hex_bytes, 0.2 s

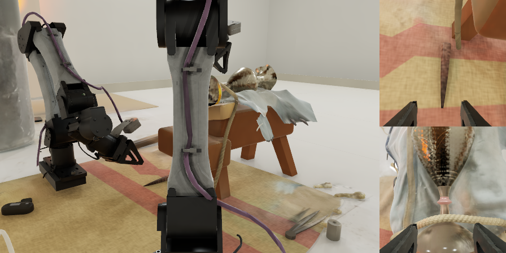R 68 48 801, 40 75 53, 64 19 -74, 45. L -150 307 811, 68 62 39, 62 -21 -75, 35. Camera 388, 0 25 97, 100 0 0

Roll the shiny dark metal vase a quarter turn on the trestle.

8017FE82E7D77F47DB8087F480683A7FA7F77F89EF
